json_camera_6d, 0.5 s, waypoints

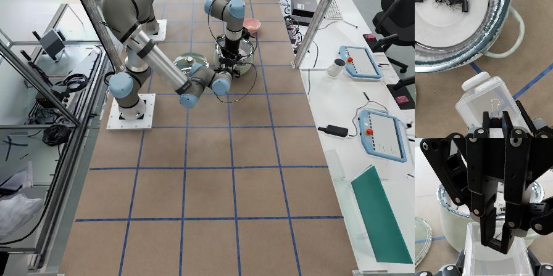R 121 -392 1205, 20 -54 82, 98 19 -11, 64. L 125 -413 1183, 0 48 88, 74 59 -32, 18. Camera 1015, 0 -48 -88
{"right": {"position": [0.121, -0.392, 1.205], "rotation": [0.096, -0.822, -0.562, 0.975, 0.191, -0.113], "gripper": 0.064}, "left": {"position": [0.125, -0.413, 1.183], "rotation": [0.677, -0.646, 0.352, 0.736, 0.595, -0.323], "gripper": 0.018}}

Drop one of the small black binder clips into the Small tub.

{"right": {"position": [0.121, -0.392, 1.205], "rotation": [0.096, -0.821, -0.562, 0.975, 0.191, -0.112], "gripper": 0.024}, "left": {"position": [0.126, -0.417, 1.183], "rotation": [0.677, -0.646, 0.352, 0.736, 0.593, -0.326], "gripper": 0.000}}
